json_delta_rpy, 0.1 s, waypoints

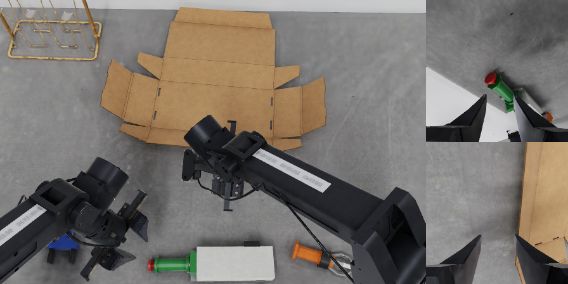R 343 -46 72, 38 -3 -93, 92 -8 38, 42. L 171 128 81, -9 -38 -92, 82 -55 14, 33. Camera 1 -3 853, 45 -1 -89, 1 -100 1

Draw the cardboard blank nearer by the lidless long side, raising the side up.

{"right": {"position": {"x": 28.4, "y": 2.0, "z": -3.2}, "rotation": {"roll": -0.4, "pitch": -2.1, "yaw": -0.4}, "grip": 0.46}, "left": {"position": {"x": 1.3, "y": 4.9, "z": 1.7}, "rotation": {"roll": -1.1, "pitch": -1.2, "yaw": -5.4}}}
